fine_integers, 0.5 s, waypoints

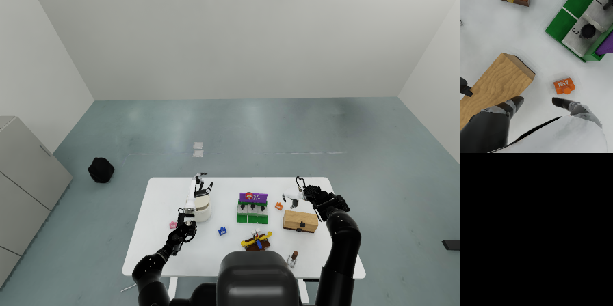R 517 -271 81, -16 17 -97, 85 53 -5, 37, tips -25 132 202, -32 184 214, -39 127 163, -60 130 156, -81 134 150. L 576 139 252, 41 -86 30, 79 50 37, 49, tips 28 107 189, 29 190 199, 37 127 148, 58 132 141, 79 136 135. Camera -72 22 1126, 69 1 -73, -2 -100 -3
51700,-27132,8083,-14193,-25414,-1052,3678,-2523,13165,20210,-3172,18365,21375,-3895,12749,16301,-6025,13021,15599,-8148,13365,15005,57607,13866,25194,8944,9362,-6363,4876,2793,10709,18931,2896,18989,19898,3689,12691,14812,5835,13190,14138,7949,13594,13484

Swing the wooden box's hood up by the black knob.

43528,-31340,9636,-10099,-31270,2920,4408,-2523,13165,20210,-3172,18365,21375,-3895,12749,16301,-6025,13021,15599,-8148,13365,15004,57608,13869,25214,8958,9362,-6355,5371,2800,10779,18932,2902,18952,19904,3689,12691,14811,5835,13190,14138,7949,13594,13484
